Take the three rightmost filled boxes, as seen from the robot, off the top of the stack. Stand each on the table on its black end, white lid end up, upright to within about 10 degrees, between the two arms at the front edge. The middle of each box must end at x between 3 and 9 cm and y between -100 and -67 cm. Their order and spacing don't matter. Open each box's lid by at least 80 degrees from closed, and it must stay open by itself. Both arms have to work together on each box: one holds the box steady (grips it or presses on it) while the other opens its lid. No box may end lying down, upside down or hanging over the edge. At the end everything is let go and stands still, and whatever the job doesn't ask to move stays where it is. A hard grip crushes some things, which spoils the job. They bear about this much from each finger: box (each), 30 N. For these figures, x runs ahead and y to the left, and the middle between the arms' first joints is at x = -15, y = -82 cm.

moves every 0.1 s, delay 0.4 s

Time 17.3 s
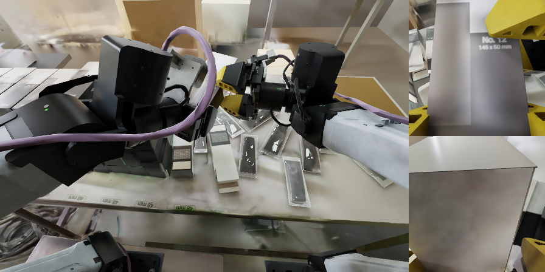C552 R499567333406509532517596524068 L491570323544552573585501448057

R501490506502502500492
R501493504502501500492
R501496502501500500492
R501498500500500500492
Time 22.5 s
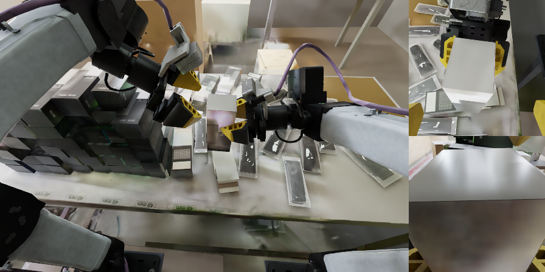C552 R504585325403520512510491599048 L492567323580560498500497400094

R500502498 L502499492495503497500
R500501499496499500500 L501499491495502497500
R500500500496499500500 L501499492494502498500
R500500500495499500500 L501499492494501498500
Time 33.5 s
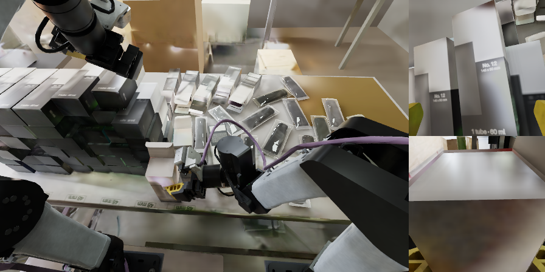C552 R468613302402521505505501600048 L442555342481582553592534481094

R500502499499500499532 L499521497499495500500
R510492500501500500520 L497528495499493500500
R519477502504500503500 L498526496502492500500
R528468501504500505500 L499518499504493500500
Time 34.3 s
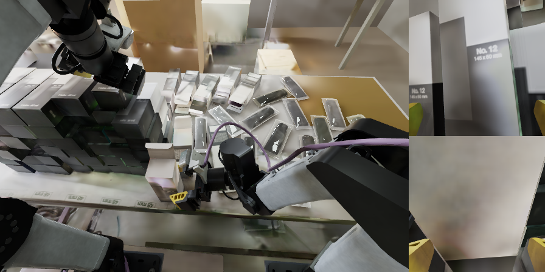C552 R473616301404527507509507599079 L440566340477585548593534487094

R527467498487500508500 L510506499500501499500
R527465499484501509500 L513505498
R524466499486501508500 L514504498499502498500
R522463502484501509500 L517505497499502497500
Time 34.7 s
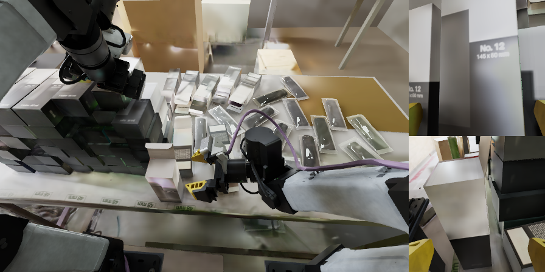C552 R485606305403522512515512598079 L439568340473582550593535493094

R522460505481501510500 L518505497498502497500
R522454512480503512500 L519506497498501496500
R519449515480504512500 L520506496498501496500
R516449514480504512500 L519506498500497491500
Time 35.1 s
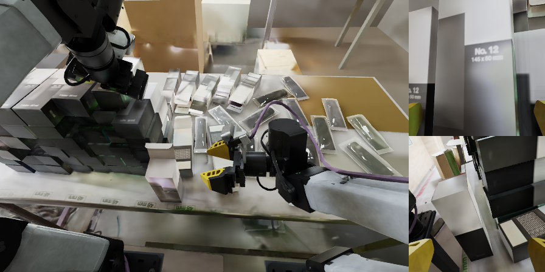C552 R494600306403519514520530593079 L441568341473581552593535494094

R516449515480504512500 L520506499501494486500
R517449515480505512500 L518507500502492483496
R518449515480505511500 L516508499503493481500
R518448515480505511495 L512509497503494481492
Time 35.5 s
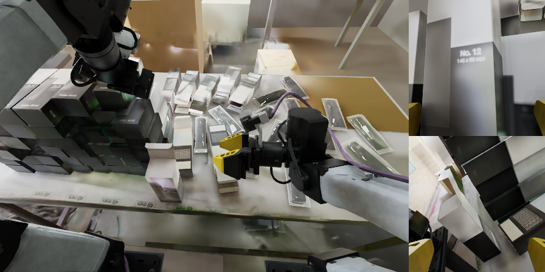C552 R501592312403515519524554581079 L445568341475581553595532495094

R518448514481505511495 L506506497504495482492
R516451512482505510495 L502502499505495483492
R514456510484504509500 L501500500505496485492
R511459507488503508500 L503500500504498487492
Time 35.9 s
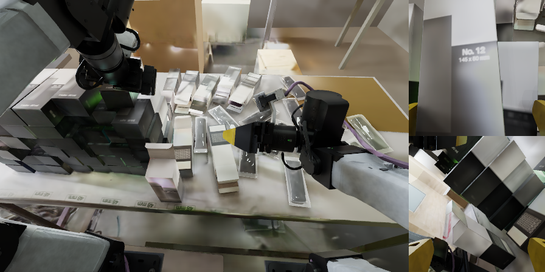C552 R507582319404512526525575561077 L447570341481582554598519505089

R507467503494501506500 L505500501503500491494
R506470502496500505500 L506500501502501494500
R505470502498500504500 L506500501501501496500
R506469503500500503500 L506500500500501497500
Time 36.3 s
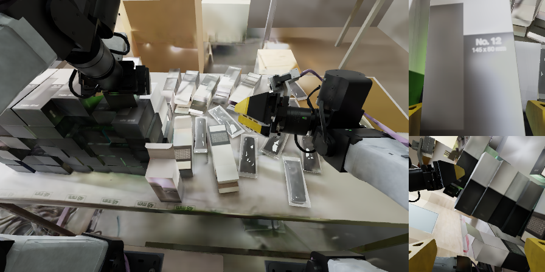C552 R512574324406510531523589540073 L445570340488581557599506512077

R505470503501500503500 L505500499500502497500
R505473502501500503500 L505500499500502497500
R505474502501500503500 L504500499
R505473503501500502500 L502500499
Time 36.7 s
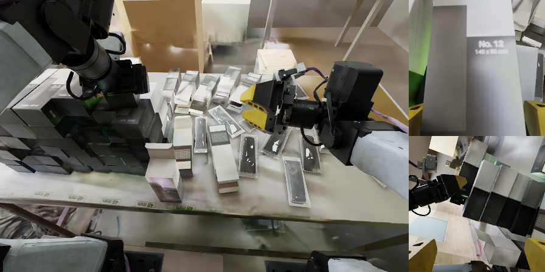C552 R514571325406510533521593530073 L446570340490581558599502514075

R504473502503500502500
R502475500505499501500
R501479499506498501500
R500479499508498501500
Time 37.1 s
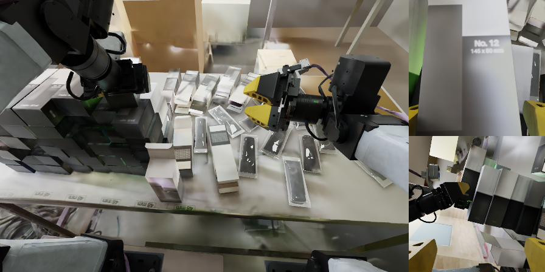C552 R516569327407510535519596522073 L447570340493581558599500512075

R500478499509498500500
R500477498510498500500
R500479498510498500500
R500485498508499500500
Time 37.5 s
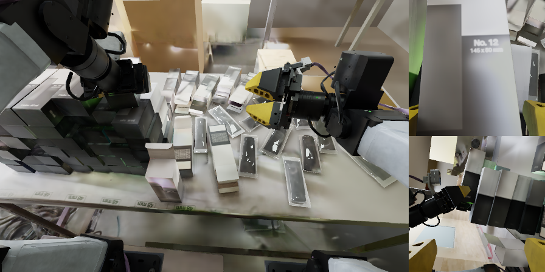C552 R516568327407511535518597518073 L447570340493581558599500512075

R500491497505499500500
R500494498503500500500
R500496499
hold
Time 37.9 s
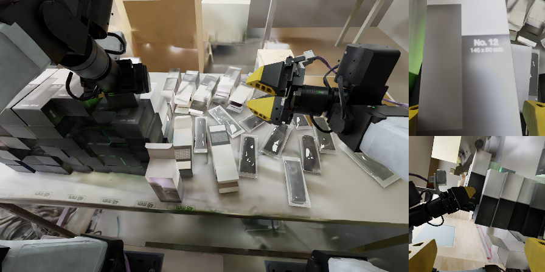C552 R516564327407509534518595524073 L447570340493581558599500512075

hold
hold
hold
L500500500500500500495
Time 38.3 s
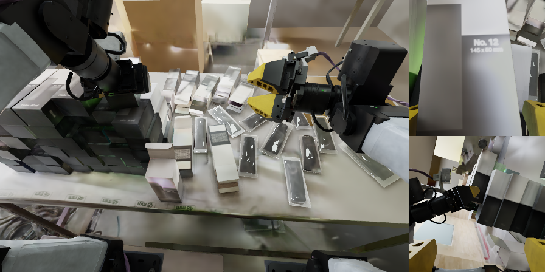C552 R516562327406507534517595527073 L447570340493581558599500512075

L500500500500500501495
L500500500500500501492
L501500500500500500492
L501500500500500500492
L500500500500500500492
L501500500500500500492
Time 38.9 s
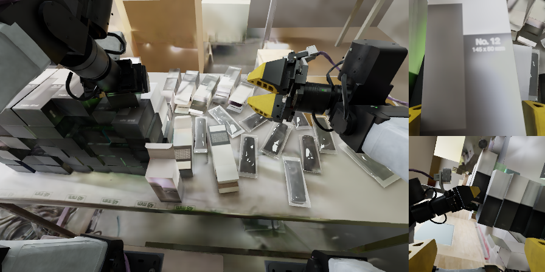C552 R516562327406507534517595527073 L447570340493581558599500512069

L500500500500500500492
L500500500500500501492
L500500500500500501492
L500500500500500500495
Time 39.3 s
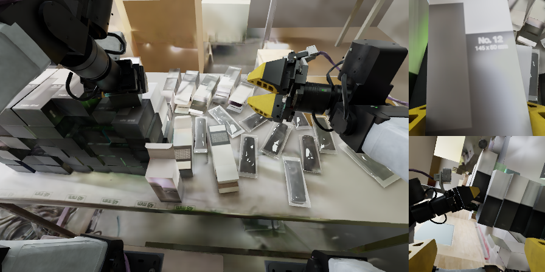C552 R516562327406507534517595527073 L447570340493581558599500512060

L499500500500500500506
L504490500
L509480500501501500500
L519477499504506500500
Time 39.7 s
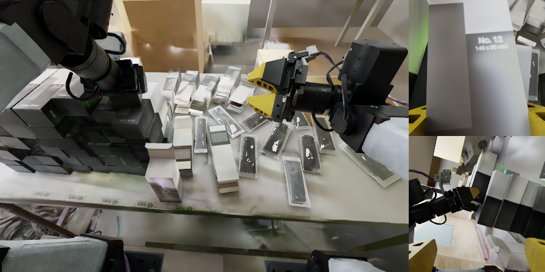C552 R516562327407507535518595527073 L447570340493581558599500512059

L529478499508510499500
L536485497510515499500
L539485497513517498500
L542486496516519497500
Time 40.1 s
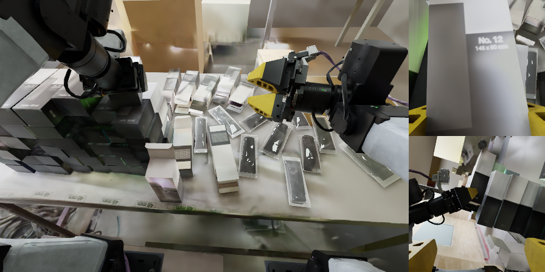C552 R516562327407507535518595527073 L449567340495581559600499510059

L545487496517521496500
L547490494518521495500
L547491492518521494500
L536489496515516495500
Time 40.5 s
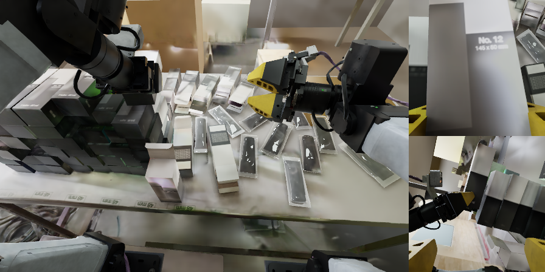C552 R516562327407508535518595527073 L461566336505577564600499493059

L534489494515515494500
L533490494515514494500
L533494490515514495500
L525489495512510495500
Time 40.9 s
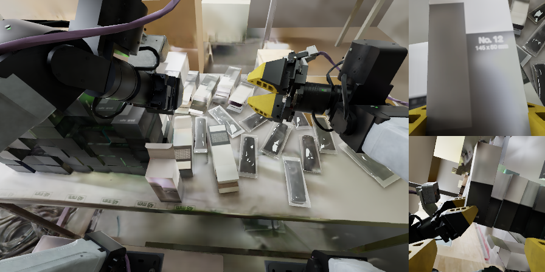C552 R516563327407508535518595527073 L472568332519570568597498474059

L521486499512508495500
L519486500511506495500
L518489498510507495500
L517489497510506496500
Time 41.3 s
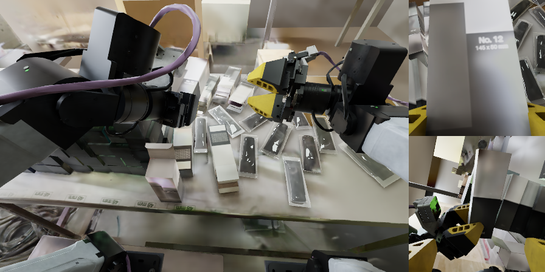C552 R516563327407508535518595527073 L482571326532564570591499459059

L513487500509505496500
L513487500509504496500
L512487501508504496500
L512489500508504496500
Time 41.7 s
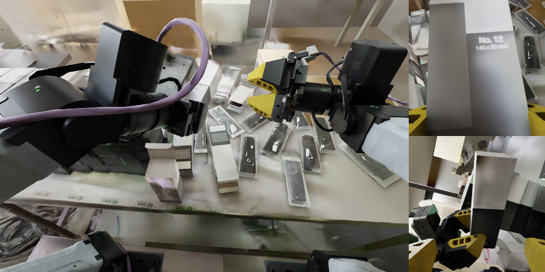C552 R516563327407508535518595527073 L486572324538560571588499453059

L511489500508504496500
L509487501508503496500
L507485503507501496500
L506484505506500496500
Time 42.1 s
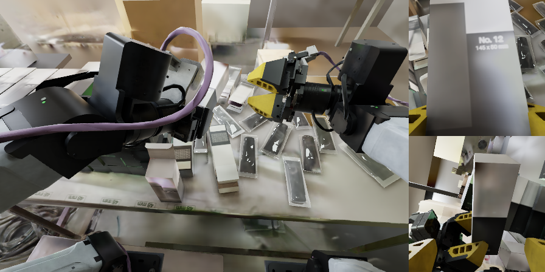C552 R516563327407508535518595527073 L488572323541558570586500449059

L505486505506500497500
L504486505506500497500
L504486505505500497500
L503488504505500497500
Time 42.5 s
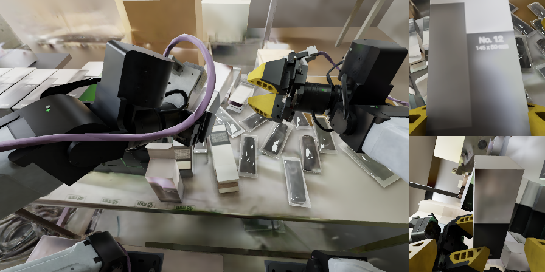C552 R516563327407508535518595527073 L490573322543556570585500447059

L502491503503500498500
L501493502
L501495500
L500496500
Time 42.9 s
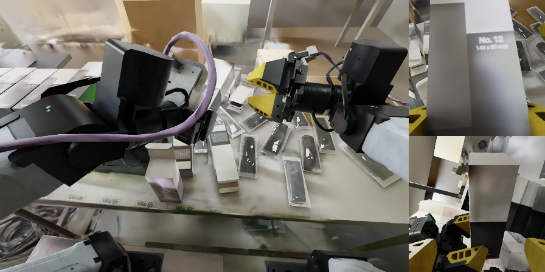C552 R516563327407508535518595527073 L490571322544554572585501447059

L500497500
L500497500
L500497500
L500497500
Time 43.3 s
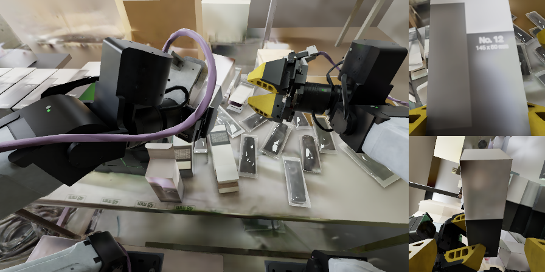C552 R516563327407508535518595527073 L491570323545552573585501447059

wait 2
L499502500
L499502500
L500502499
L500502499
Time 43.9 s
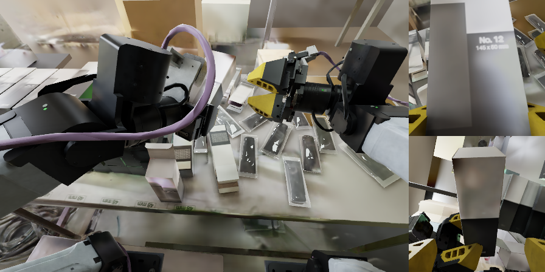C552 R516563327407508535518595527073 L491569323545551573585501447059

R491501506500497501500 L500502499
R481501512501495502500 L500502499
R474501517501495502495 L500502499
R472501518501496502495
R483498513
R485497512
R486498510
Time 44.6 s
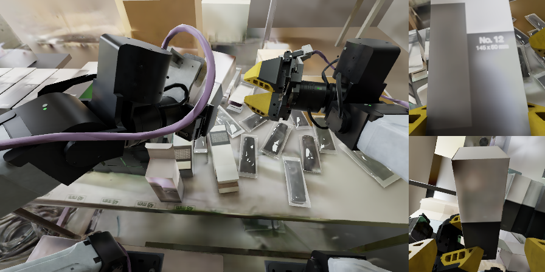C552 R513563328405507532516595527072 L491569323545551573585501447059

R484500510
R489501509
R491501509501502500495
R492501509501502500495
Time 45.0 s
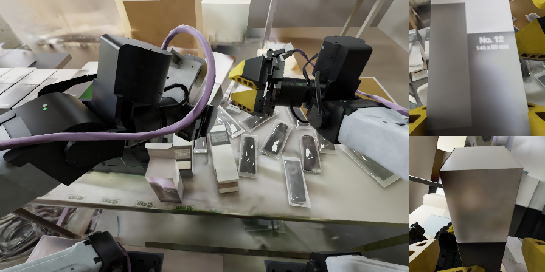C552 R506563331404506528514595528069 L491569323545552573585501447059

R490502508
R491502508
R491502508
R491502508
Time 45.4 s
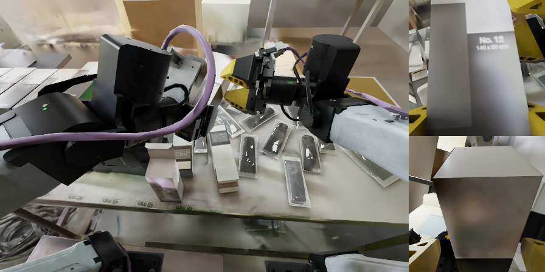C552 R502563333404506529514595528064 L491569323545552573585501447059

R493502507500501500495
R496502506500501500495
R498502505500501500492
R499502504500501500492
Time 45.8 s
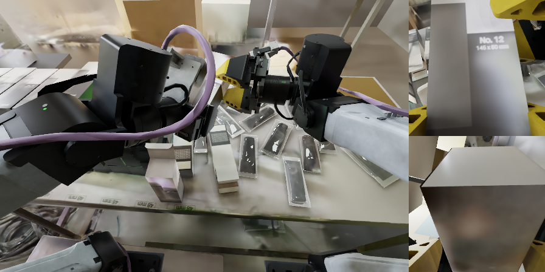C552 R500563334404506529514595528064 L491569323545552573585501447059

R498502504500501500492
R498502503500500500492
R498501502501500500492
R499500502501500500492
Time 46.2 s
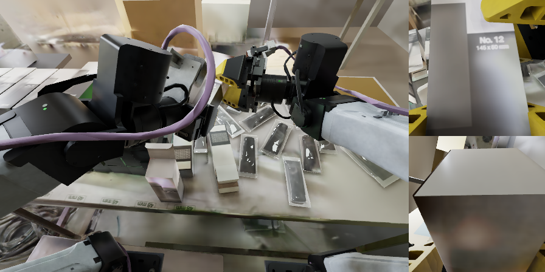C552 R499563334405506529515595528054 L491569323545551573585501447059

R499500501501500500492
R499499501501500500492
R499499500501500500495
R499499500501500500506 L501502499
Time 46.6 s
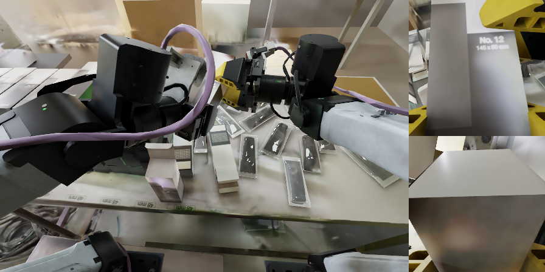C552 R499564335405506529515595528048 L491569323544551573585501448059

hold
hold
hold
hold
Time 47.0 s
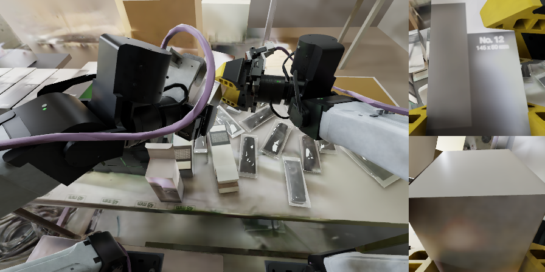C552 R499564335405506529515595528047 L490569323544551574586501448059

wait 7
L501501500500501500530
L501502500500501500530
L500501500500500500519
R504500502 L498501502
R504500502 L497501502
R503500501 L497501502
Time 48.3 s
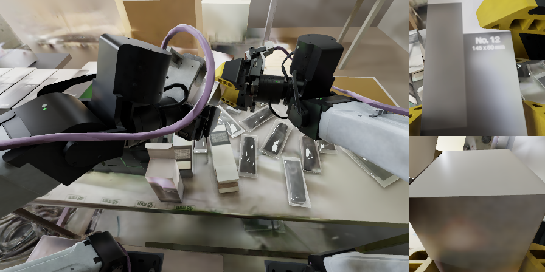C552 R498564335405506529515595529047 L491569323546551573585500447087

L491494491
L485486481
R503502500505499499500 L479479473501499501506
R504504499510497497500 L476476470500499501506
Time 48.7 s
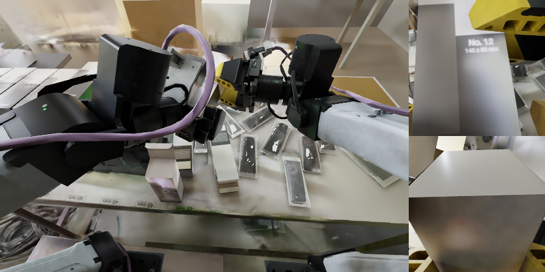C552 R498564335405506529515595529047 L491569322546552572584500447088

R505508498516495495500 L480479478499503501500
R505511497520494493500 L484486485498507502500
R505513496523493493500 L491496494497514503500
R504514495524492492500 L496500499497519502500
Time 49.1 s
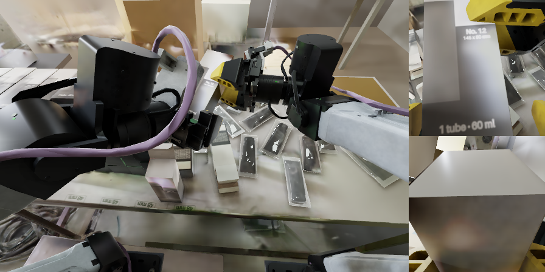C552 R498563335405506529515593532047 L488565315548550572583500445093

R504515494525492492500 L503500501497524501500
R504517493524491492500 L509499499497528501500
R504518492524491492500 L512497498497530500500
R504519491523491491500 L512495497498531499500
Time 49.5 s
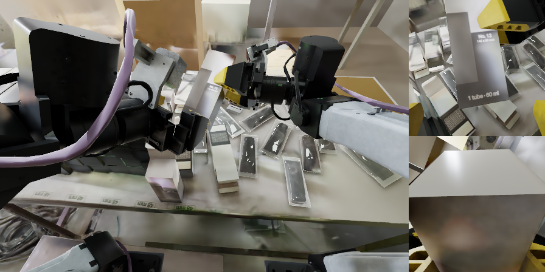C552 R500565335404506526519583552047 L482562314552551569580501440093

R503520490522492491500 L511494495499531499500
R503520489522492492500 L510494495499531499500
R503520488522491492500 L508495494499531498500
R503522488522491492500 L507494494499530498500
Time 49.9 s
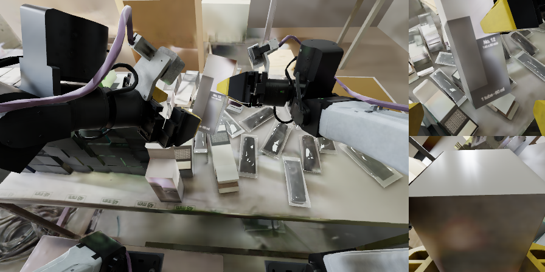C552 R502569335403507521521565573047 L483564317564556553564499423093

R502523487522491492500 L506496493498529498500
R501523485522491492500 L506496493497529498500
R501524483521491492500 L508497492497527498500
R501524483521491493500 L509498492496526497500
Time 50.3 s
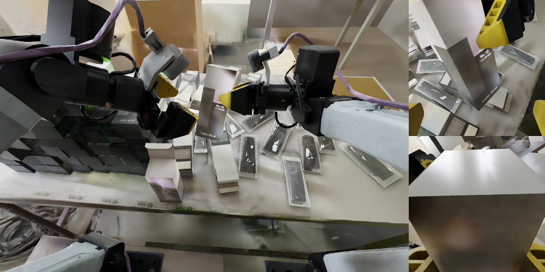C552 R503572333402510518521545587047 L485565320573558535545497411093

R501523482520491493500 L513500490496522497500
R500521483517492494500 L514499490496518497500
R500520484513493495500 L513498490496514497500
R500518485509494496500 L512496490496511497500
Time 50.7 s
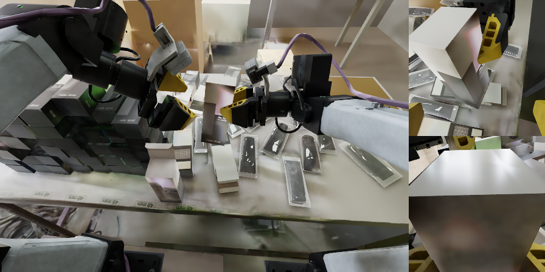C552 R503577331402514515518520596047 L487566322579560515521496402093

R500517486506495497500 L511495492496509497500
R500517486504495497500 L511496493495508497500
R500517486503496497500 L511496494495507497500
R500518486502496497500 L511497494495507497500
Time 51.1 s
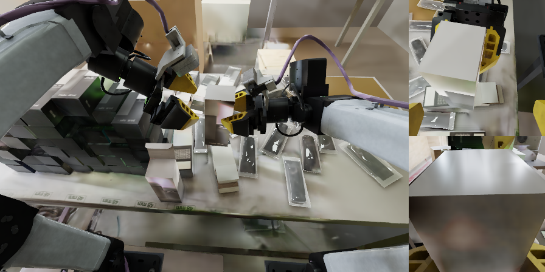C552 R504581328402518513512494599047 L491568323580560501504496400093

R500517487500497498500 L509496493495505497500
R500516488497498499500 L506495493495504497500
R500515489494498499500 L504494493495502497500
R499513489492499500500 L503493493495502497500
